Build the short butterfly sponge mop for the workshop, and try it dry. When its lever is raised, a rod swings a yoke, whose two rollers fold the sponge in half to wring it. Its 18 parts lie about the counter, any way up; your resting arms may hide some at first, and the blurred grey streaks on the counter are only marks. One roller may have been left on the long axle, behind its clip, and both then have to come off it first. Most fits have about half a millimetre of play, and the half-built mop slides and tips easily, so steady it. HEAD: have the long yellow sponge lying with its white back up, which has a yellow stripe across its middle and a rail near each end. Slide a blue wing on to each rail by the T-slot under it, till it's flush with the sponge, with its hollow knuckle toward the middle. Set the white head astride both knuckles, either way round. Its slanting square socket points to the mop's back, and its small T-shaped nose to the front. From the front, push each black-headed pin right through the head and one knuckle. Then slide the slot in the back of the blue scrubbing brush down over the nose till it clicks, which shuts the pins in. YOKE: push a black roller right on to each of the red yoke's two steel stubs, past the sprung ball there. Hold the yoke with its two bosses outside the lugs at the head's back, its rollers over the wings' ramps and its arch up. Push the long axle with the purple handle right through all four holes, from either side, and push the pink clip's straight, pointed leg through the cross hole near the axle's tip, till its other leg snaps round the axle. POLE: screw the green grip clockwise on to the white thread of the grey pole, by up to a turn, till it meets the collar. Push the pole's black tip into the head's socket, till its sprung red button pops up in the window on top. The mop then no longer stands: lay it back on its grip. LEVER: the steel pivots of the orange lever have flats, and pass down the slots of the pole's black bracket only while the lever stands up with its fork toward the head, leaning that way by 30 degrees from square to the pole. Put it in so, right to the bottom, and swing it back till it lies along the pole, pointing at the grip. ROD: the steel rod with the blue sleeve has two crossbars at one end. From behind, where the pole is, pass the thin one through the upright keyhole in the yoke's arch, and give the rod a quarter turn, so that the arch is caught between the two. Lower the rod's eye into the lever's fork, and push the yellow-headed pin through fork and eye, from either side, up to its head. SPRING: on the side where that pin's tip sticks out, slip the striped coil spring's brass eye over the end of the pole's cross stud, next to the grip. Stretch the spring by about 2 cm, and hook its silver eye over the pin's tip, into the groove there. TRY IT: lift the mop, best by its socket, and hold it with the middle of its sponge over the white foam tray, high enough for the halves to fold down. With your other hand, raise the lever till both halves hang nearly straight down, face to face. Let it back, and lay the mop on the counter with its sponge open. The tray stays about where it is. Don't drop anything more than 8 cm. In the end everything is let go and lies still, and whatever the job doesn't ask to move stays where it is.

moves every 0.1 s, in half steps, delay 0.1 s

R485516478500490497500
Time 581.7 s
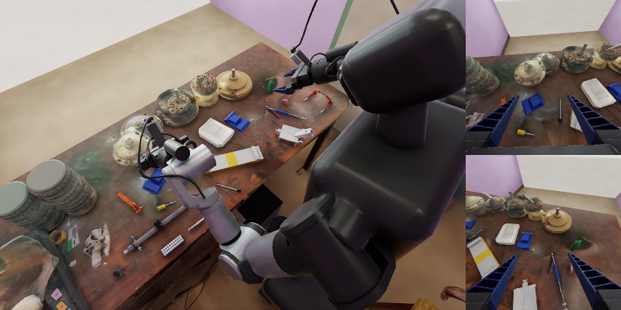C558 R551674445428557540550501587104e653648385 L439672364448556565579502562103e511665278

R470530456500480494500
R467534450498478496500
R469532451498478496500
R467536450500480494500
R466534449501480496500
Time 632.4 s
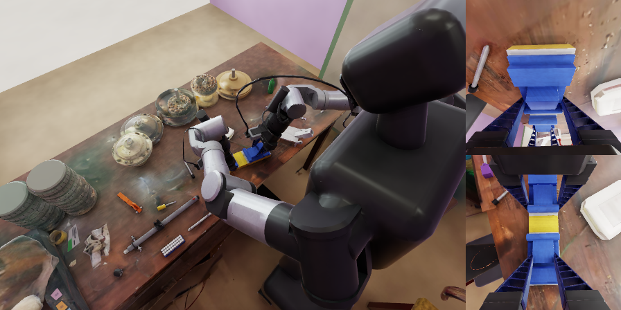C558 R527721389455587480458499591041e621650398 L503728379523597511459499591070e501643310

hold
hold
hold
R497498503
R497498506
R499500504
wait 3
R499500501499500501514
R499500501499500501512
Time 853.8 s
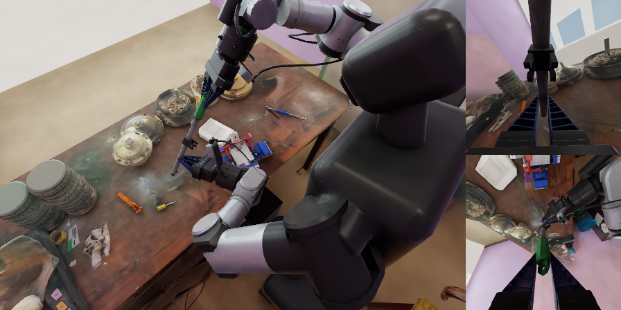C558 R481636376457587474533488406027e577593405 L455686362410500544540543581018e495654281

R501502499475552482490
R500502500474552484490e499504499
R500500500500500500490
R500500500500500500490
R500500500491516495490
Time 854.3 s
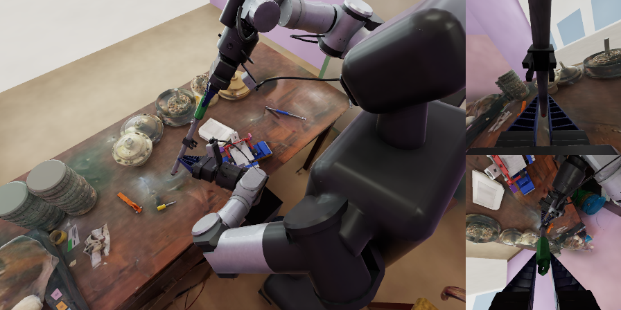C558 R481636376457587474501472404027e578592406 L455686362410500544540543581018e495654281

hold
hold
hold
R500500500500500500516
R500500500500500500516
R500500500500500500513
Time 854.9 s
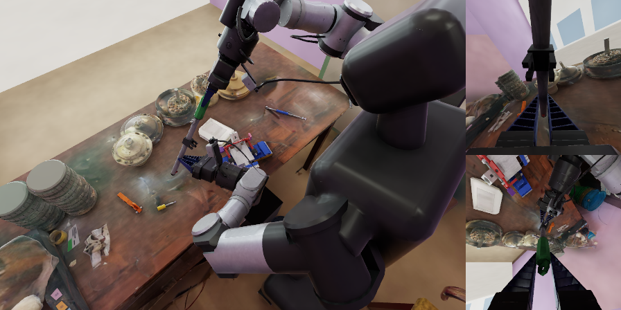C558 R481636376457587474496470405034e578592406 L455686362410500544540543581017e495654281

hold
hold
hold
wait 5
R500500500500500500460
R500500500500500500460
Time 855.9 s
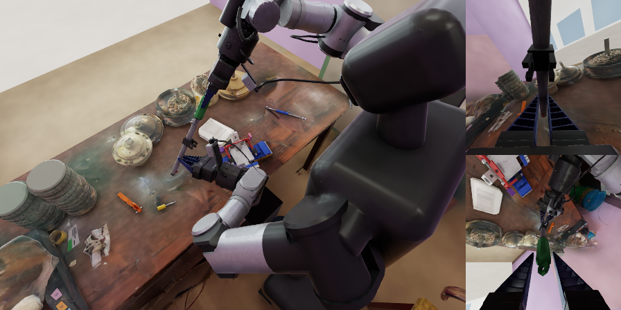C558 R481636376458587474496470405034e578592406 L455686362410500544540543581017e495654281

R500500500500500500474
R500500500500500500475
R500500500500500500475
hold
L500500500500500500514
L500500500500500500509
L500500500500500500506
hold
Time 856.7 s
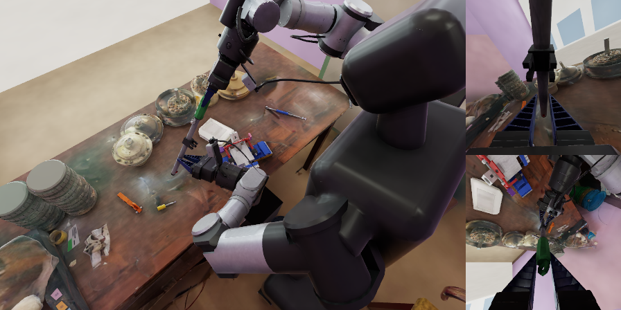C558 R481636376458587474496470405027e578592406 L455686362410500544540543581026e494653280

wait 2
R500500500513474507490 L500500500494512497500
R500500500525450515490 L499502501489524495500
R499500499526446516490 L500502500486526492500
R500502497526446516490 L504500504487528491500
R500502497526444516490 L504498504488528492500
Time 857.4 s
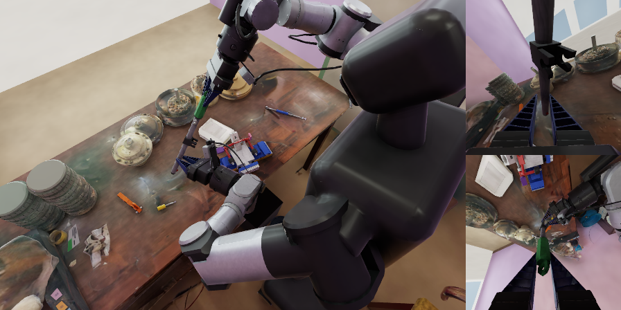C558 R481635376457587475532489406027e577593405 L454686363418508557554547570026e488648273

R500502497526444516490 L503500503488528492500
R499502499514470508490 L503500503493516496473
L500498500499504499473
L504500501500500500483
L501498501500500500483
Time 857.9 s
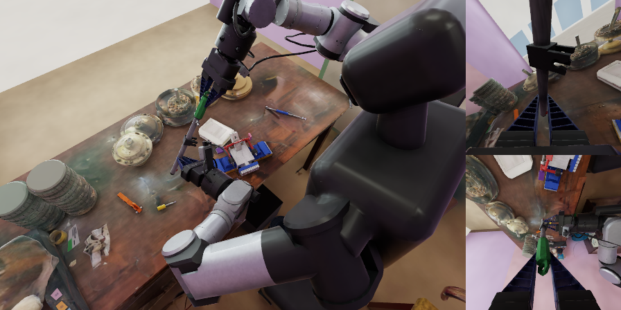C558 R481636376457587475558505419027e576594405 L454686363428515568565549558017e482640266

L501500501500500500483
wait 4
R501500499500500500516
R501500499500500500516
R500500500500500500513
hold
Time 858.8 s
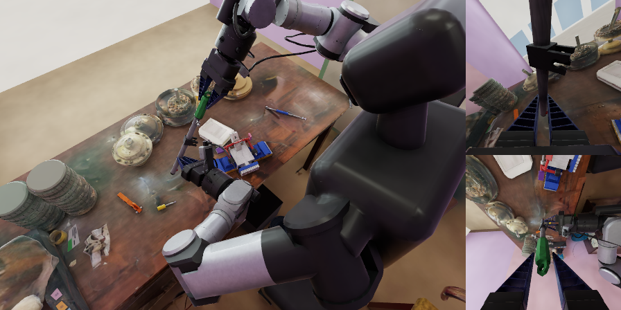C558 R481636376458587475558505419040e576594405 L455686363428515568565549558017e482640266

hold
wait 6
R513474507
R526448516
R517454514
R517466511503496500500
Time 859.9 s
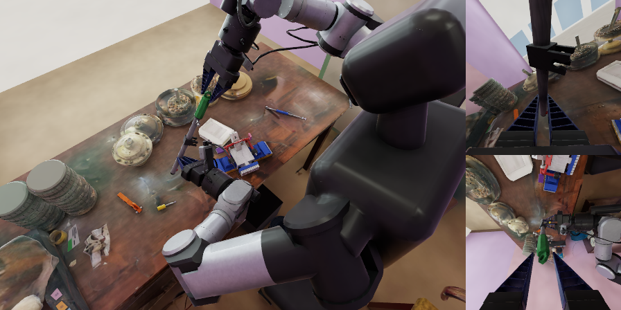C558 R484630378458587475558505419041e578591405 L455686363428515568565549558017e481640266

R526466513507494498500
R525482518517488497500 L506486511500508486490
R523510513525480494500 L512472519498514470490
R520530511528478491500 L514454529500514467490
R520536508528478491500 L519452532500516467490
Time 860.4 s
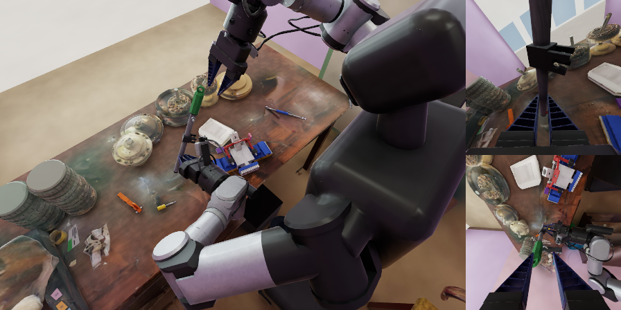C558 R490628382463592483568514428041e578587405 L456684365435526571575540553017e478633264

R521540506529478492500 L521452533499516466490
R521544506529478492500 L518448536500516467490
R523548505528478491500 L518448539500516467490
R521552504528478491500 L517452538500516467490
R521556504528478491500 L518456539500516467490
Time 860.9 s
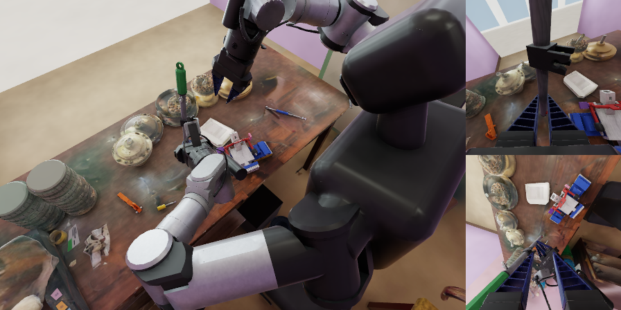C558 R495639384472596502582525448041e577587404 L462674374459546579591513540017e472616262

R521560504528476491500 L514460538499514469490
R523566505528476491500 L514468538499514469490
R521568504528478491500 L514476538500514467490
R521568504528478491500 L513488536499514466490
R519568504528476491500 L511494535499514469490
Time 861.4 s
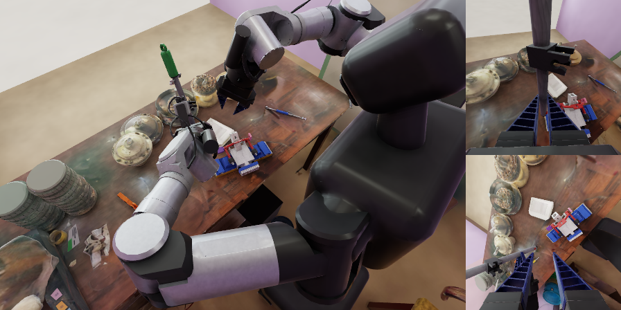C558 R500654387477595523592529473041e575590403 L470667384488556582595483525017e471602265

R519572504528476491505 L510506534499514469490
R519572504528478491505 L497514527496506477490
R513544501515488492500 L497512524499508477490e498546517
R511544502515486492500 L505522532500512467490e498606511
R512558511524480492500 L517538538500516456490e505636527
